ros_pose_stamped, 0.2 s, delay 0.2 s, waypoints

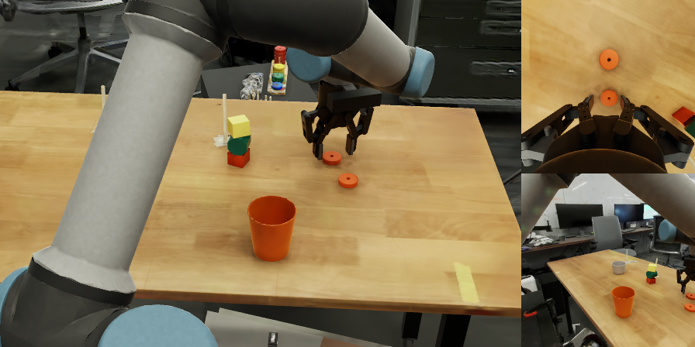R 701 -158 25, 0 1 -100, -40 92 1, 55. Camera -432 -143 757, 81 9 -58, 11 -99 0
pose: {position: {x: 0.7010, y: -0.1583, z: 0.0250}, orientation: {x: -0.202, y: 0.979, z: 0.003, w: 0.001}}
gripper: {position: 0.0546}

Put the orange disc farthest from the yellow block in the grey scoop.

pose: {position: {x: 0.6991, y: -0.1566, z: 0.0197}, orientation: {x: -0.203, y: 0.979, z: 0.004, w: -0.001}}
gripper: {position: 0.0547}
